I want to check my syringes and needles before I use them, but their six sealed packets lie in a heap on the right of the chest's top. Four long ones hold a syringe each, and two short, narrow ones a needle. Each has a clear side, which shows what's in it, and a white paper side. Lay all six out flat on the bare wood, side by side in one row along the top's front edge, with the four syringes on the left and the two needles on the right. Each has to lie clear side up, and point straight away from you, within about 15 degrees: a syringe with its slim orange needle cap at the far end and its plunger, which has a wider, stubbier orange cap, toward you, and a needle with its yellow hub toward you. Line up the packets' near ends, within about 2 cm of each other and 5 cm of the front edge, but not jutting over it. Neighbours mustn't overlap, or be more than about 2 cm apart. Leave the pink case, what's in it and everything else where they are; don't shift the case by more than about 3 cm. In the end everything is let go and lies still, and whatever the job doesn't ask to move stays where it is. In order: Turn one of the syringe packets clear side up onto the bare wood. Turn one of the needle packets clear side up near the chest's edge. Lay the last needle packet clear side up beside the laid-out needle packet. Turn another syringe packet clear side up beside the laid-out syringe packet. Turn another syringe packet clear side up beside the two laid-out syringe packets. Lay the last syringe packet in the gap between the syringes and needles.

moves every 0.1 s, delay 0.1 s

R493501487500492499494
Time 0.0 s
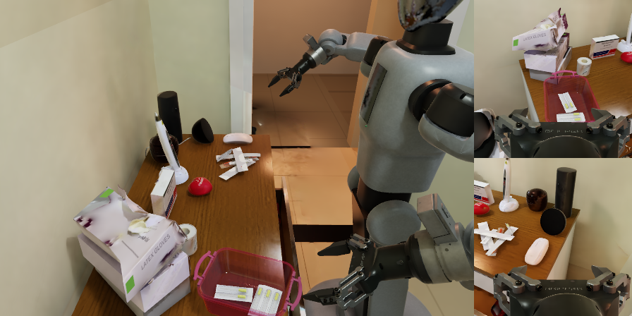C531 R534632588424559472463497593102e674596585 L531630358424556534541500591102e673601358

R486503474500484498494
R477505461500475496487
R473507453501469494490e438470553
R471507451504468492484e423469553
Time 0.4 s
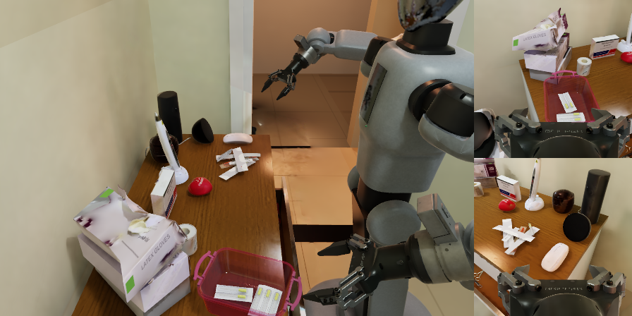C531 R525634571443564448432499573089e655590598 L531630358424556534541500591102e673601358

R472508452507469490489
R472507453511470489485
R472507454514471489490
R474508456518473491486
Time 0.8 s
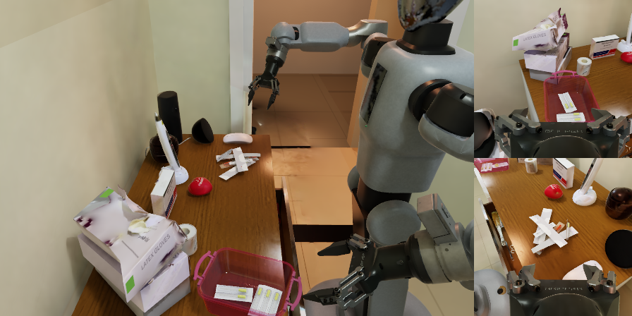C531 R516637554474578442410502543074e625583610 L531630358424556534541500591102e673601358

R476510459520475492491
R478510460523477494487
R477509461524478497491
R479509460525478499487
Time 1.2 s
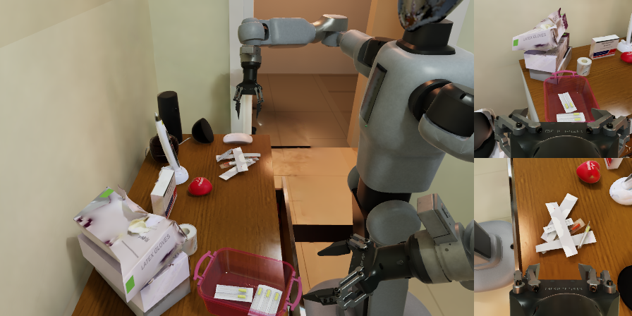C531 R508642539498594467401502512059e588576608 L531630358424556534541500591102e673601358

R479510461526479501491e421456461
R483508466522483502489e438453460
R485506477519486503493
R491504489510493502500
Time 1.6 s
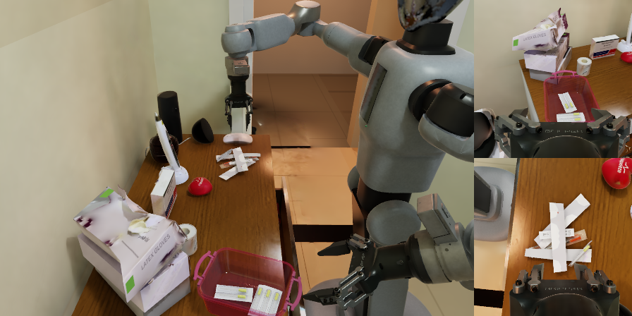C531 R500646526500600498401499487047e563565596 L531630358424556534541500591102e673601358

R498502496503498500500
R500500502
Re500495499
hold
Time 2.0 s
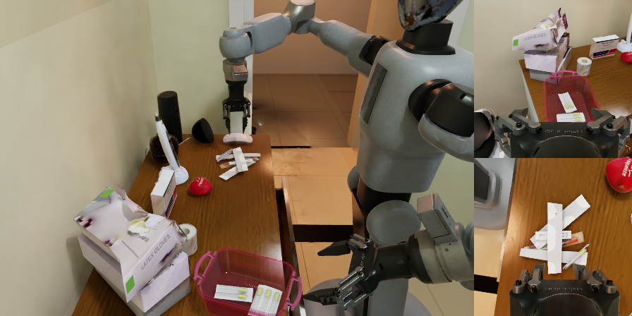C531 R500646525500600500401500485046e559562592 L531630358424556534541500591102e673601358

hold
hold
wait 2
R501511495500500495500
R501521489499500490500
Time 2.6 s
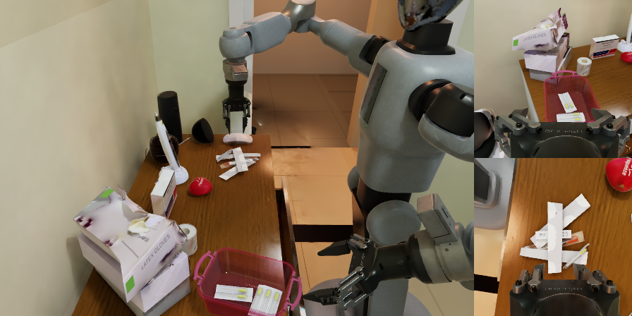C531 R500647524501600500401501485046e556562590 L531630358424556534541500591102e673601358

R504535486499500485500
R504542486500501483500e467501468
R505539492500501489500e478496475
R502531501502501497500
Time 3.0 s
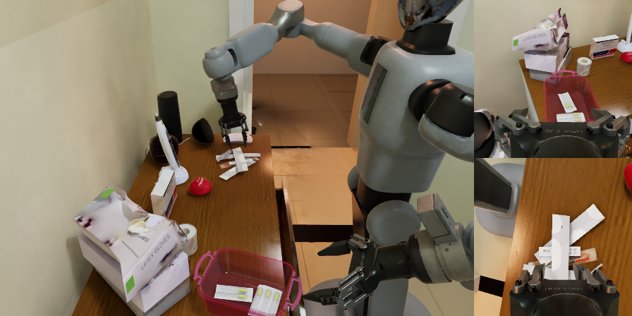C531 R502662518521598499403520485046e548564583 L531630358424556534541500591102e673601358

R503517503
R504511500
R502505500e499489495
R502503500e500488496
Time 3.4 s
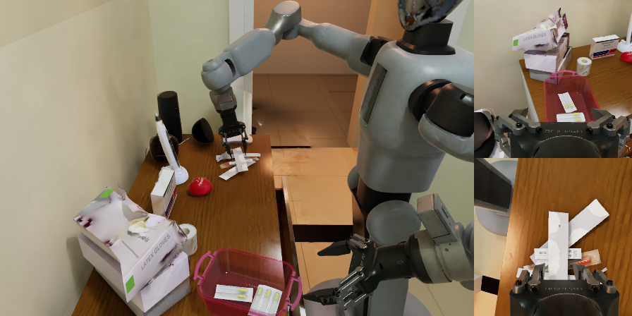C531 R503667518521598499403521486046e546564580 L531630358424556534541500591102e673601358

R500499502501500501460
R500500501500500500460
R501500501500500500466
R500500501500500500470
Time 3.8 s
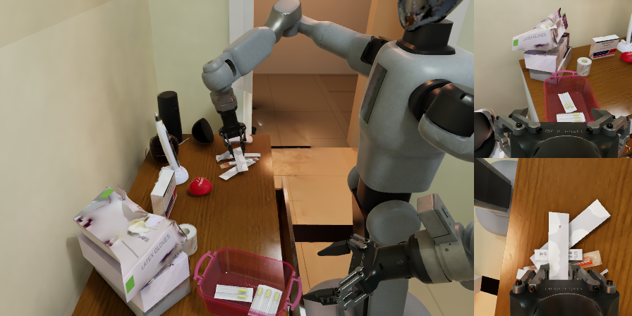C531 R503667519521598499403521486031e546561579 L531630358424556534541500591102e673601358

R501500500500500500470
R500500500500500500471
R500487500
R500475500
R499468500e507470495
R499468499e507466492
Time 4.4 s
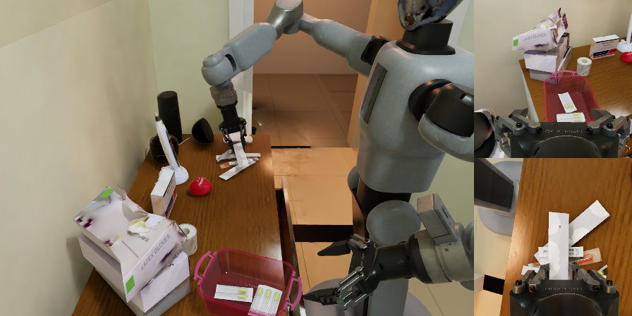C531 R504659519522598498403521486030e547557579 L531630358424556534541500591102e673601358

R497480502
R499493501
hold
hold
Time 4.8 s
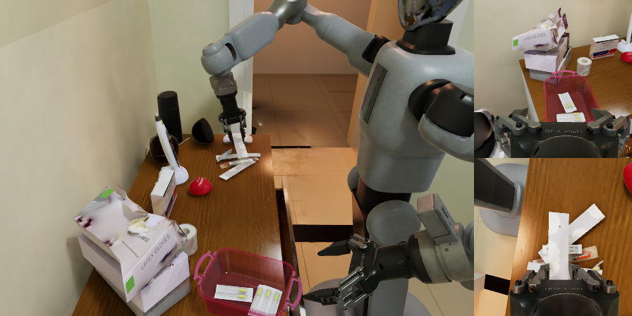C531 R503654519521598499403520486030e549551579 L531630358424556534541500591102e674602359

hold
R500498496496495504490 L496498513495504506500
R500496493492490509490 L491496525490508511500
R501491488487485515490 L488493543486513517491e508505511
R503489484485482518490e537497532 L485491553483516522491e507508512
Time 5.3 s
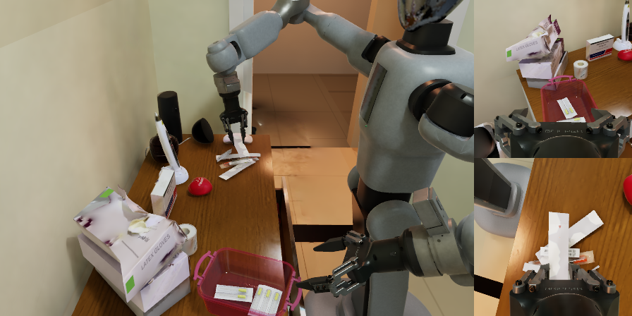C531 R502653517509599491404506472030e555552585 L527628366419548534548520585100e675604361

R506488482484481519490e541502534 L485492559484517523487
R507488483484481520490 L484489561485517524492
R507488481483483521490 L485488562486517525489
R506487478483484521490 L486487563487517526493
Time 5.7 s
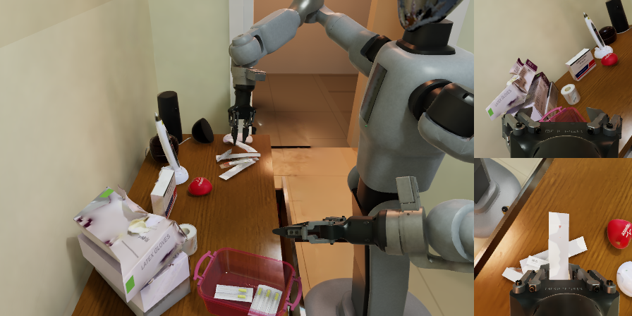C531 R503648509485594468418470450030e571556598 L520624389415529545553557563087e674610363

R507487477483484521490 L487487563489518526489
R507488478482485521490 L487487564491520525492
R508488477481486521490 L487492563491521525489
R508489478482486521490 L487497560491521524493
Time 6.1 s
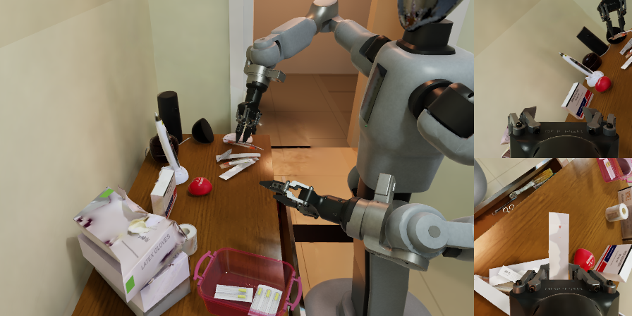C531 R504641499467571437451430447030e588567608 L514619418426504567538586535073e660622357

R509487478482486520490 L487500557491521523490
R509487478481486519490 L487501555491521523493
R508487479482486519490 L487503552491522523490
R508487481483485519490 L487504550491522523493
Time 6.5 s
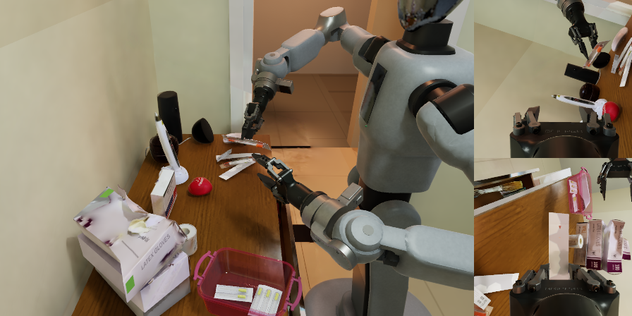C531 R507635490465544417482410460030e594574611 L510619438448494585516597516064e638628349

R508486481483484519490 L487504545491521523491e415480465
R508487482484483518490 L488503544491521523494e407446452
R508488483486481518490 L490508542488522524491e401440464
R507487484487481519490 L489510539488522524494e405454488
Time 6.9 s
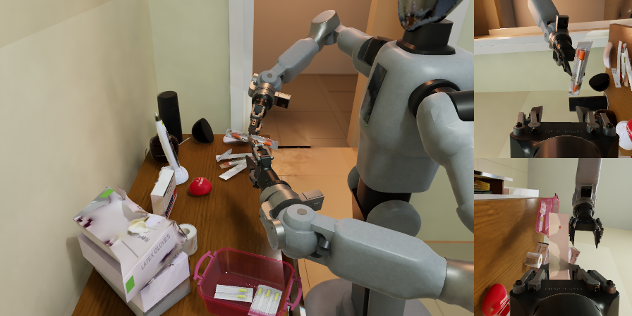C531 R512627482481514403518403483030e587577609 L507618457478493597486599504054e605622340

R504490488489485516490 L490508532490519521494e419463500
R502493491491488512490 L490506526492517518500e432471508
R500497496495494506490 L492504512495509510500
R498501499 L495503503499502502500
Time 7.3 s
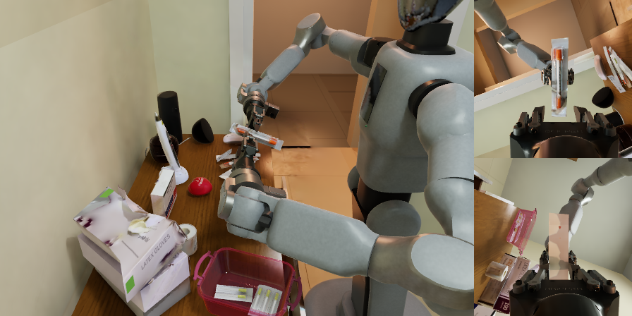C531 R514624478498499400536407500030e576578605 L504619468500500600462593500049e581611339

L499503499
hold
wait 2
L501500513499500500500
L502499526498500500500
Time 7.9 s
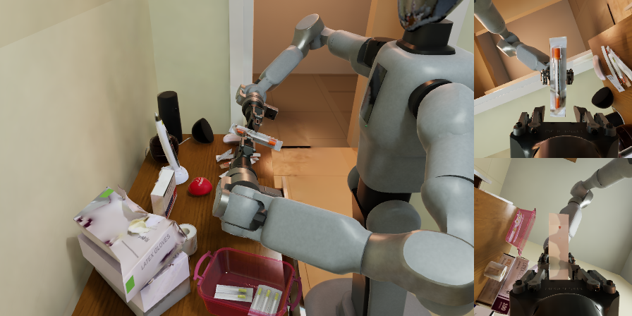C531 R513624478497499400536407500030e575579605 L503621469499501600463593498049e578611341

L505496533
L503497531e481499509
L502498519e487495505
Re498495499 L502499506
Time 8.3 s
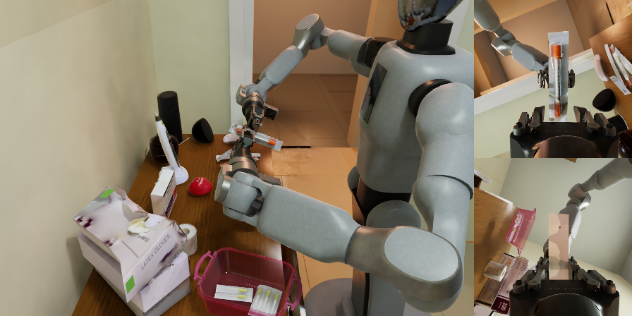C531 R513624478497499400536407500030e575579604 L504620480500502600463593498049e573612343

Re498495499 L500499500500501500460
L500499500500500500460
L500499500500500500461
L500500500500500500470
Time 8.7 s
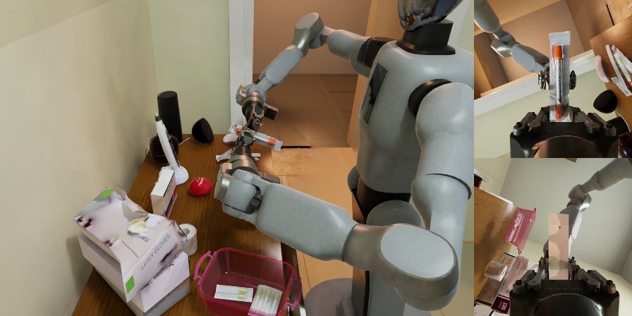C531 R513624478497499400536407500030e574578604 L504620480500502600463593498031e572612343

L501500500500500500470
L501500500500500500470
R501500499500500500516
R501500499500500500516
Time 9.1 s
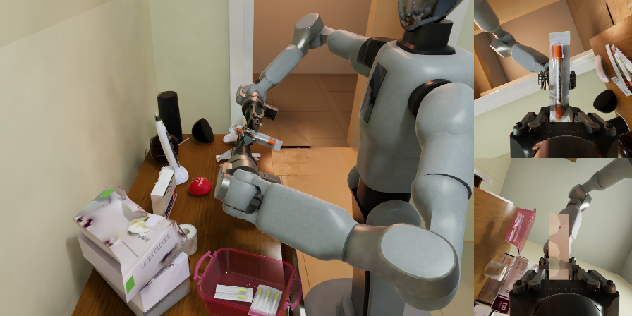C531 R513624478497499400536407500031e574578604 L504620480500502600463593498030e572612343

R501500500500500500514
R499501500500500500505
R499500500
hold
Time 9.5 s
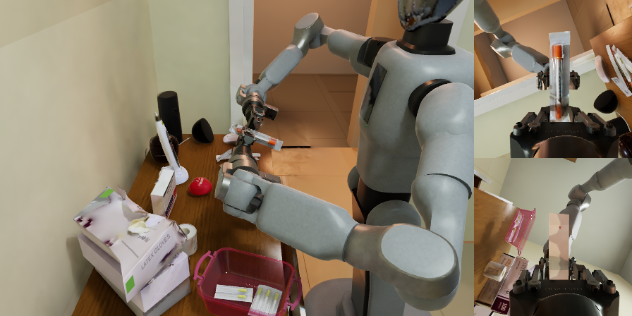C531 R513624478497499400536407500045e575578605 L504620480500502600463593498030e573612343

hold
R500500512
R501500523
R498501529
R499501529 Le495487498
R498500518 Le495487498
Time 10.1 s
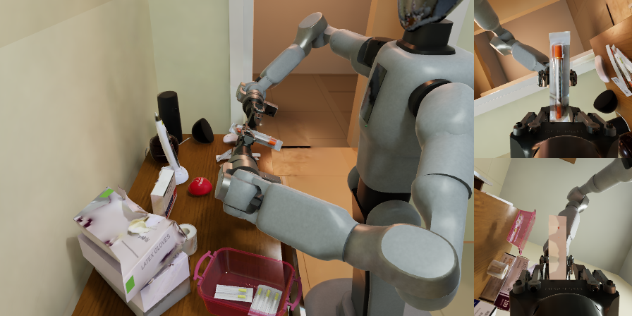C531 R514624487498499400536407500045e579578606 L504620480500502600463593499030e572611343

R498500507
hold
hold
hold
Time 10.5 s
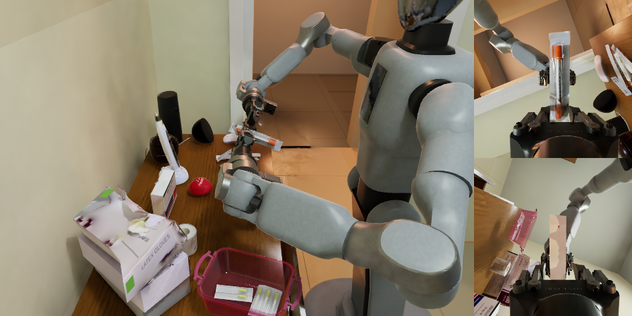C531 R514624489497499400536407500045e581578607 L504620480500502600463593498030e572609342

hold
hold
hold
hold
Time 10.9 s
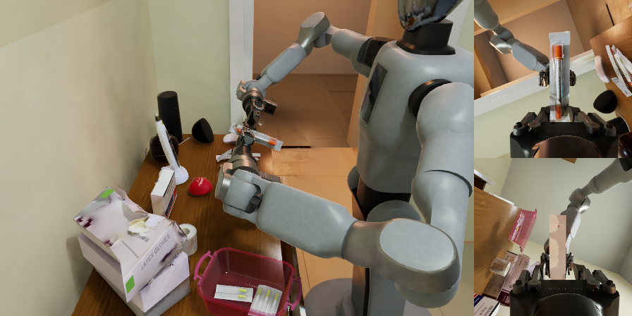C531 R514624489497499400536407500045e581577607 L504620480501502600463593498030e573608342

R498505504507500499500 L497508492498492498490
R497510508514500498500 L494517485496483496490
R495512512520500497500 L501526472492476492490
R496514513524500497500 L507527465491472489490
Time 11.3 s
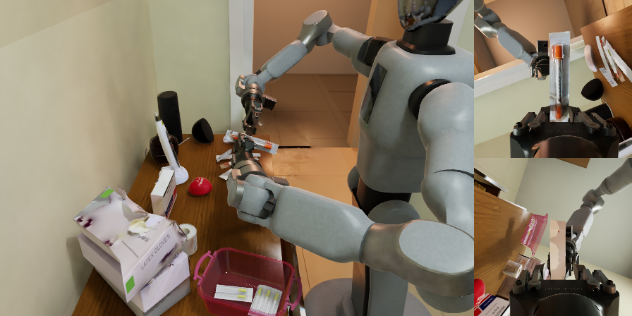C531 R513629492498518402532407483045e583574607 L500626473477508597471594485030e583601336

R495512514525500497495 L517522454484477490490
R496512513524499497495e492456490 L526517450477484489490
R495514513524499497494e481432478 L511513465472493492490
R495517516527500497500 L498515485469501492490
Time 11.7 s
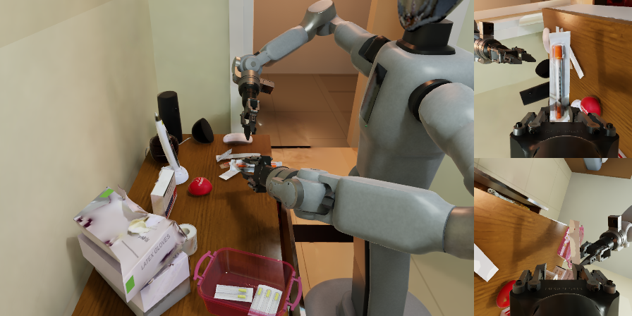C531 R511635497500550413527417452040e581560603 L505636453457543579493586450030e595589330

R496517518528501497500 L485519500469506491490
R497517517527500497500e479432453 L476522506469508490490
R497518517527500497500e477437445 L476524505469507489490e410543545
R496518518527501497500 L478524499469505488490e414525552
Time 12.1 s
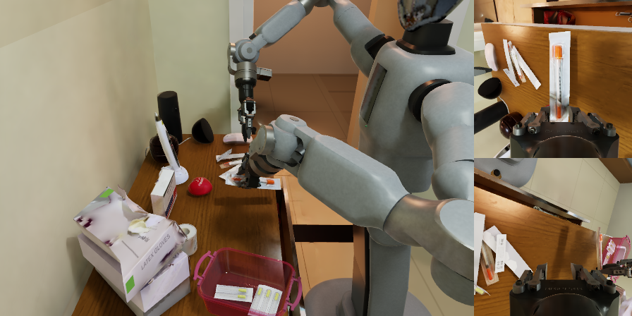C531 R509642504502579438523439424039e573534586 L499647453473580553498555417030e573597340

R496518517527501497494 L484522493469505487490
R496518517526500497494e477458426 L487520488469505487490
R495517517526500498494e478464420 L489525484470504487490
R494516520527501498500 L490531482471503488490e451425547
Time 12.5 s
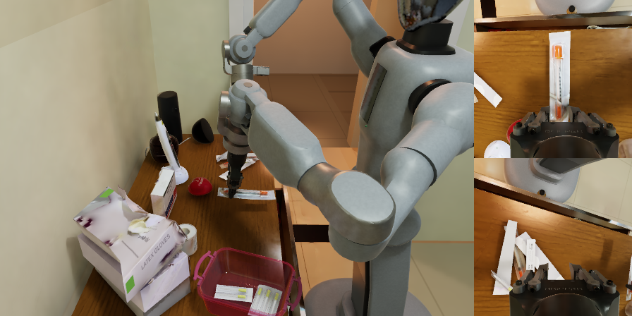C531 R507649511505595470519470407033e564518561 L496657451494599515497515401030e547595359

R495514516524501498500 L491535484482500494490
R496513513520501499500 L493537491493499498490
R498508508511500499500e490503486 L499527495
R499503504504499500500e495506509 L501515500e498488504
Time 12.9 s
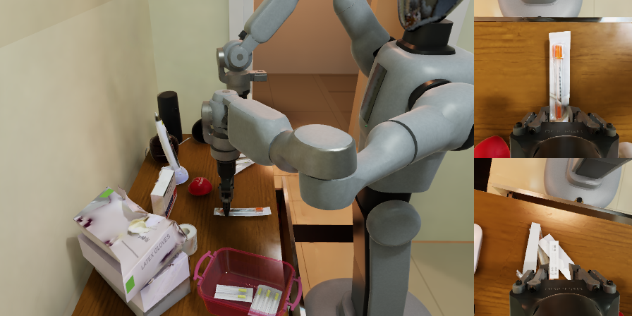C531 R506653516506600497518496402032e559513540 L494671447501600500498500400030e537582368

Re498504513 L499504501e498484502
R501501497 L499501498
R501502498
R501502499
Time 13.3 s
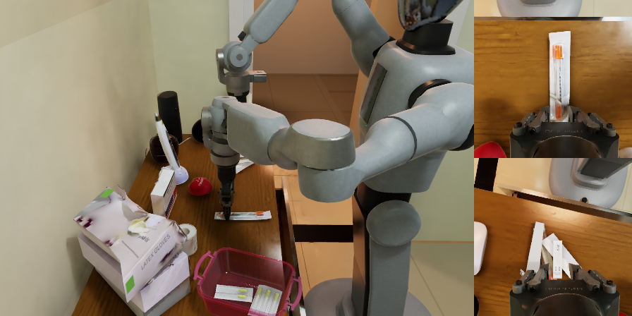C531 R506653516506600497518496402032e558514542 L494671447500600500498500400030e537580369

hold
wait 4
R502514500 L500500501500500501514
R503527500 L500500500500500501507
R507535501 L501484501500501500506e501477501
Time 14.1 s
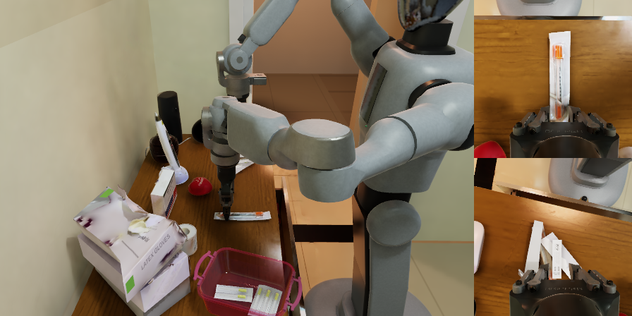C531 R506658515506600496518495402032e556516543 L494671447500600499497499400037e537578368

R506536502e480526524 L500469500e502466500
R505525502e486523527 L507458503511504502500
R504513497 L520459504521508501500
R499503498 L528468502528511502500
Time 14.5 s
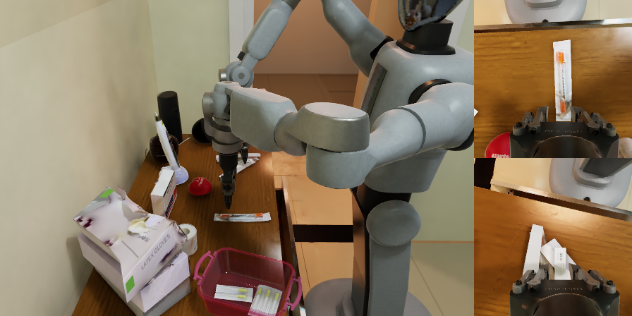C531 R508668516507600497518495402032e550523549 L497657447500599514492514401037e545572360

L532476508531513504500
R499499500500500501469e500505512 L536484505531512504504
R499500500500500501469e500506514 L536483507531511505500
R501500499500500500479 L539480505535512507505e564457471
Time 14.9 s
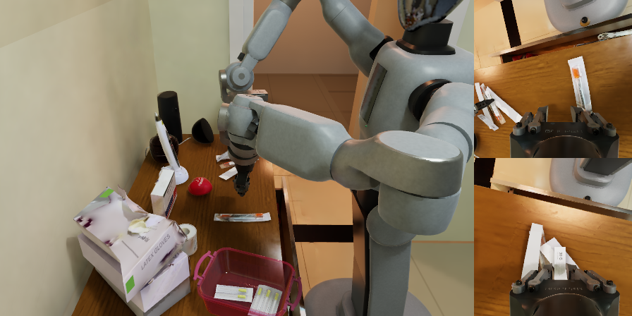C531 R507669516506600496518495402018e550524550 L506649452498586551476549416040e565572342

R500500500500500500483 L546478501540513508500e574502464
R500487501500500500483 L550477502540513508500e572527465
R500473501500500500484 L550478505538512508500e562535472
R497465500e519487512 L535485504524507505500e540523484
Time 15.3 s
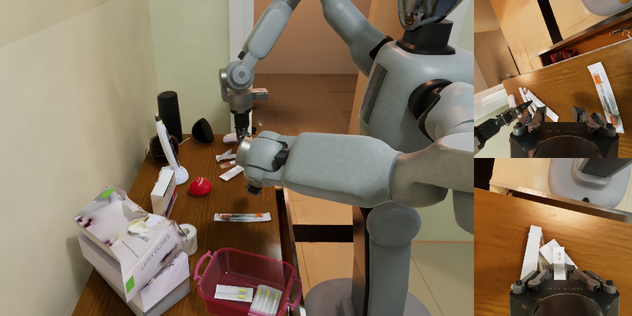C531 R508664516507600496518495402017e552523552 L517642453499558582459574447042e581569334

R497465500e519489513 L519495501510503501500e517508494
R498479499 L505498501
R498492500 L500499500
hold
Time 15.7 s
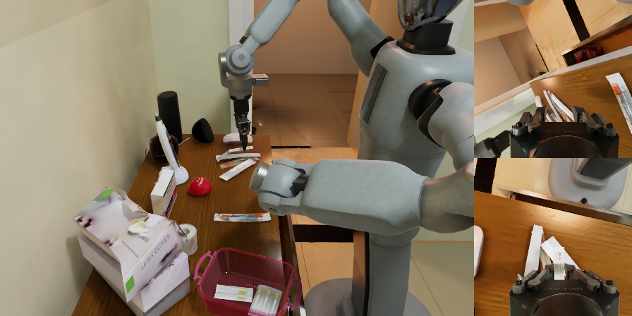C531 R507656516506600496518495402017e557519554 L522641453501550586458578455042e589573331

hold
hold
hold
hold
hold
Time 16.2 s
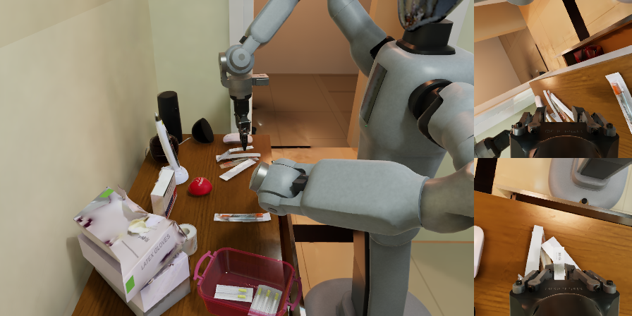C531 R507656516506600497518495402017e557519556 L522641453501550586458578454042e589573331

hold
hold
R502493491490499500490 L498497503502500500500
R504487482480499501490 L496494505505500500500
R506481476472499502490 L493492508508500499500
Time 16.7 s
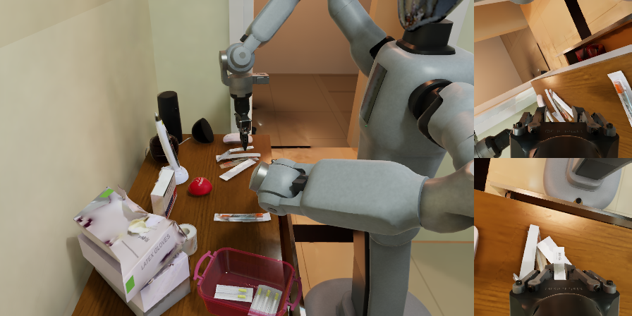C531 R508653513505598483519483403017e561522564 L522639454501547588457580458042e587573332

R509479472468498502490 L491491509509499498500
R509479473467499502490 L490489510510499498500
R509479473466500502490 L489486512512499499500
R509479471466499503490e521543545 L487486513513499498496
